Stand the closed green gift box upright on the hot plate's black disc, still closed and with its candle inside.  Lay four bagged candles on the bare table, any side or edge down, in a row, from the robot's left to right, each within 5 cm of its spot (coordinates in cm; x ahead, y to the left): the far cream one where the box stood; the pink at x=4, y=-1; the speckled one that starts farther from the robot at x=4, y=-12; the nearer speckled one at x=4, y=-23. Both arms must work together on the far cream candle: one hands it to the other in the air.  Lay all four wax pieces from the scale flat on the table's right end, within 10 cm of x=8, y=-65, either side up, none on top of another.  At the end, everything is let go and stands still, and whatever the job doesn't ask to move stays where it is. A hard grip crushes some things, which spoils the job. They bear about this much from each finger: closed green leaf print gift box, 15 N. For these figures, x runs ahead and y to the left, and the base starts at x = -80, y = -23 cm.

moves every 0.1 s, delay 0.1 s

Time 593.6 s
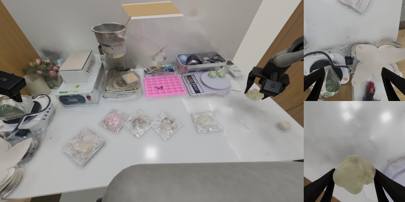C547 R603586333500600499416501555057e610505258 L405563298500600499499499400088e425502210

R520518443
R511530463
R506537483
R500531497
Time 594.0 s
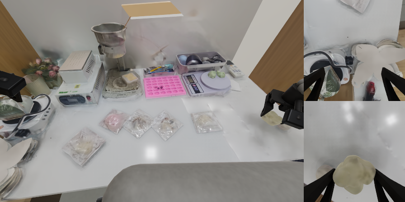C547 R611597317502600501418501557057e612504245 L405563298500600499499499400088e425502210

R496523498
R495514502
R496510502
R497505501500499501523
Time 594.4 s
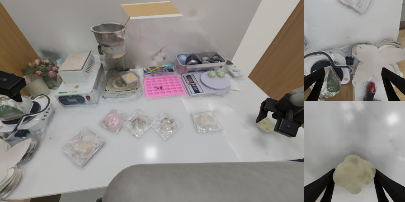C547 R610604317501600501417501556057e612506247 L405563298500600499499499400088e425502210

R498502501500499501523
R497500502500499501516
R498500501
R497500501
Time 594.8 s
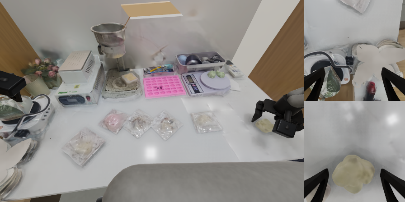C547 R610605316501600500417501556079e613506248 L405563298500600499499499400088e425502210

R497500501
R498500501
hold
hold
hold
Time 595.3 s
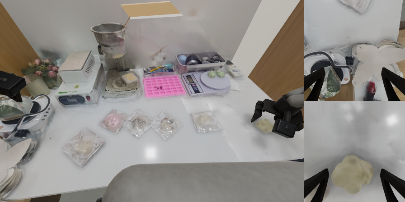C547 R609605316500600500417500556079e612506248 L405563298500600499499499400088e425502210

R500493500
R500485500
R500469505501502499500
R501458508501503498500
R496459529501510499500
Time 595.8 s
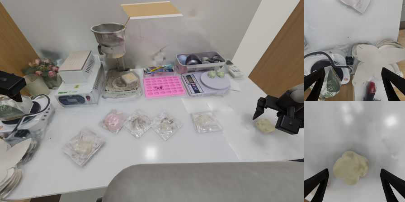C547 R608595318500600499418500557079e612505248 L405563298500600499499499400088e425502210

R492467547501516499500
R487479561500519499495
R482487562500518500495
R482491563499519499492
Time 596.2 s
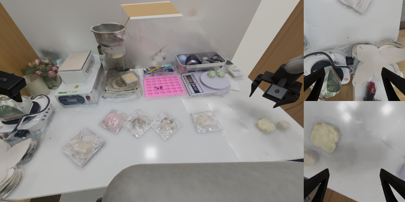C547 R604585340500600502435499576074e610505257 L405563298500600499499499400088e425502210

R482493561498520499500
R480492562499520500494
R479492562499519501500
R480494561498519501495
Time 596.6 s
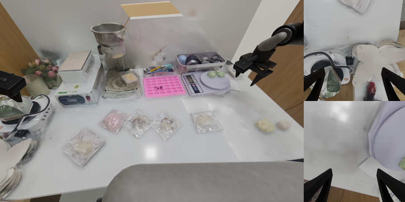C547 R598580365501600502460499592066e603509277 L405563298500600499499499400088e425502210

R479496561498520501500
R480508550498516500500
R482519541498512500500
R489525521497507500500
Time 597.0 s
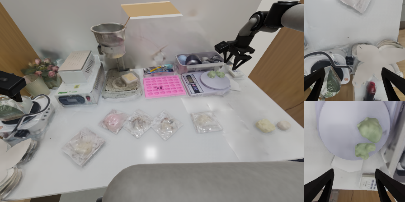C547 R591580388500600503483497599063e592516294 L405563298500600499499499400088e426502210

R494526507497503500500
R499514500
R503504499
R502498500
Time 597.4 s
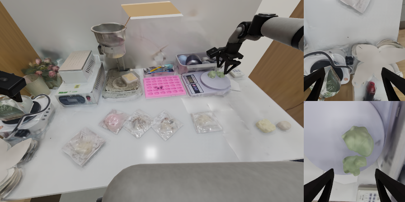C547 R589588389500600499485501599063e587521299 L405563298500600499499499400088e425502210

R502497500
R502497500
R502497500
R501498501
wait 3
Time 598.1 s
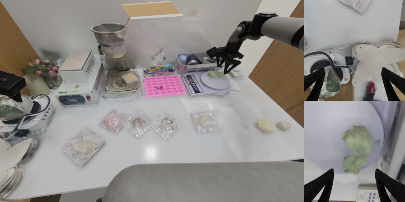C547 R589587389500600500485500599063e587521299 L405563298500600499499499400088e425502210

hold
R501509500
R501519500
R500524499
R499525498
R498514500500500500495
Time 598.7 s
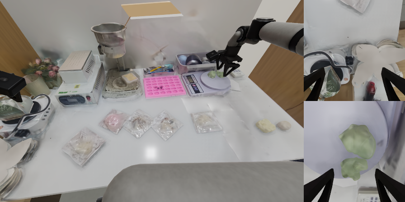C547 R590593389500600500486500599063e587523299 L405563298500600499499499400088e425502210

R498507500500500500495
R498504500500500500490
R499504500500500500490
R499503500500499500490
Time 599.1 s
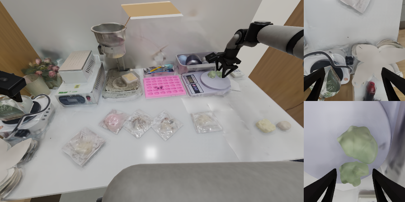C547 R590594389500600500487500599049e587524300 L405563298500600499499499400088e425502210

R498503500500499500490
R499503500500500500490
R499503499500500500490
R499503499500499500495
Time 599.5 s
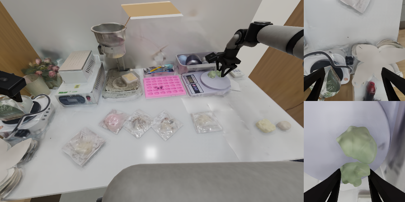C547 R590594389500600501486499599041e587524300 L405563298500600499499499400088e425502210

R500503499499500500495
R500503499499500500495
R499503499499500500505
R499503498
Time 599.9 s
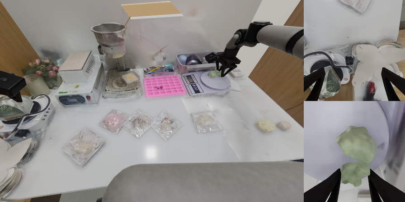C547 R590594390501600501487499599041e587523300 L405563298500600499499499400088e425502210

R499502499
R500503498
R499502499
R500502499
R500503499
R499502499
R499493499
R499485499
R503468495
R506453494
R522459478
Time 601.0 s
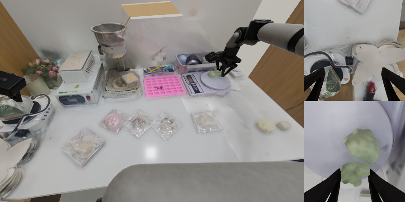C547 R589588387501600498484502599041e590520296 L405563298500600499499499400088e426502210

R537476460502502500500
R548493449502503500500
R551495449503504500500
R547492451503502500500
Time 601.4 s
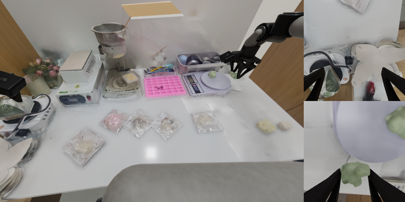C547 R604586368501600497486503599041e601513282 L405563298500600499499499400088e425502210

R542493452503501500500
R541495452503501500500
R542497450503502501500
R538507457503502501500
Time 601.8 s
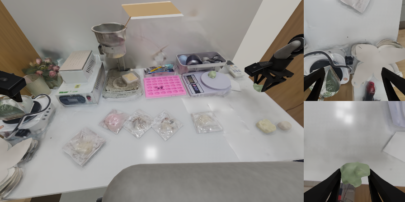C547 R620588348501600498485503599041e609508266 L405563298500600499499499400088e425502210

R533518462503502500500
R519528477
R509534489
R503524500
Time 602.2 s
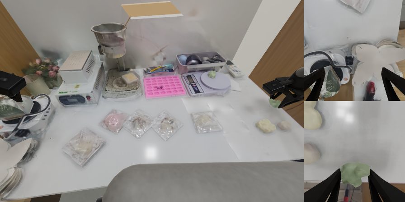C547 R629599337500600499487501599041e612509258 L405563298500600499499499400088e425502210

R500515503
R501506505
R502503505
R502500504501500499519
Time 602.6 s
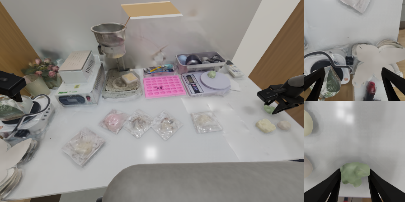C547 R628604337500600499487501599041e612511261 L405563298500600499499499400088e425502210

R501499503501499500519
R501498503501499500513
R503495504
R502495504
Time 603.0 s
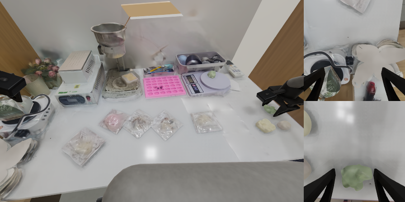C547 R628606337500600498486502599059e612511261 L405563298500600499499499400088e425502210

R502495504
R502495504
R501496503
R501497502
R500498502
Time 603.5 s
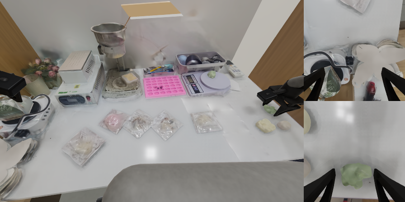C547 R629605337500600499486501599059e612511261 L405563298500600499499499400088e425502210

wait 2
R500492500
R500486500
R498472502
R496463502499499500500
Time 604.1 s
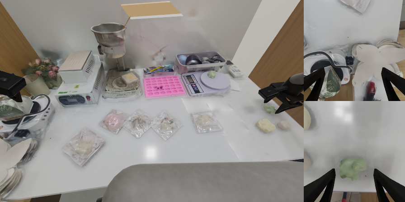C547 R629600338502600500486501599059e612509260 L405563298500600499499499400088e425502210

R481462518501491499500
R468468532502483498500
R455481541501477498500
R451489545500476497500
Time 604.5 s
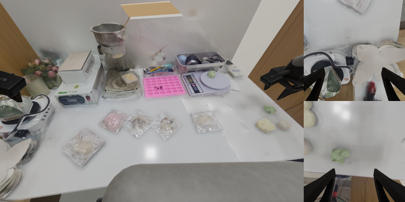C547 R619586349503600504467497594059e610507263 L405563298500600499499499400088e425502210

R454493545500476496500
R453495544500476496500
R453497544500476496500
R452497544500476497500
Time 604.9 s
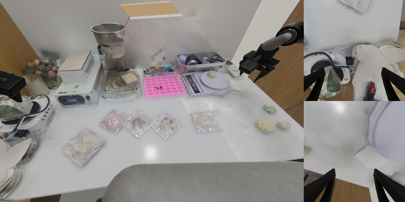C547 R601580368506599510437497578059e603511279 L405563298500600499499499400088e425502210

R452498544500476497505
R452500543499476496505
R458513535499480496500
R463525528499484497500e466527536
